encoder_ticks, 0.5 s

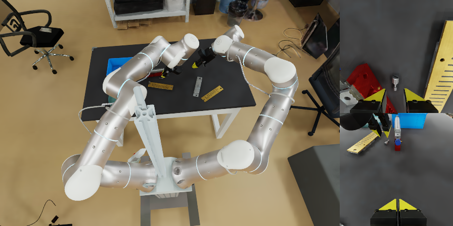R joints -6 -48 10 74 -9 30 -87, 749 -279 49, -3 70 -71, 100 5 0, 0. L joints -40 -96 45 40 20 10 70, 693 -45 52, 15 46 -88, -96 29 -2, 21. Camera -173 -29 1036, 48 -3 -88, -9 -100 -2
1977,1500,2166,2894,1943,2387,1062,0,1589,953,2558,2507,2271,2159,2846,21

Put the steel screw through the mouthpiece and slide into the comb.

1977,1500,2166,2894,1943,2387,1062,0,1611,952,2547,2531,2269,2191,2839,20
